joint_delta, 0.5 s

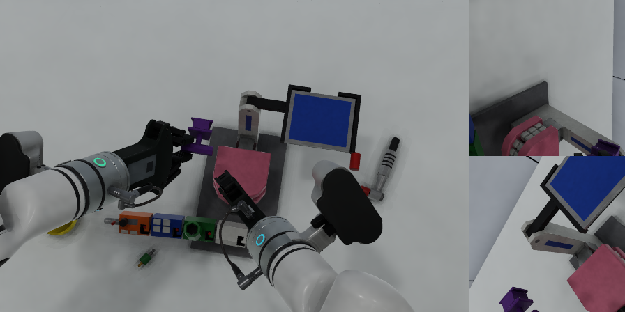R joints 32 119 -137 -112 -1 81 122, 348 23 153, 59 32 -74, -53 -54 -65, 29. L joints -32 -72 135 111 -41 -37 -146, 395 87 184, 50 -50 -71, 77 -11 62, 11. Camera 91 13 1029, 33 1 -94, 3 -100 0

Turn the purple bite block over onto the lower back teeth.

R536564553497467575670501 L502492493504500490492489
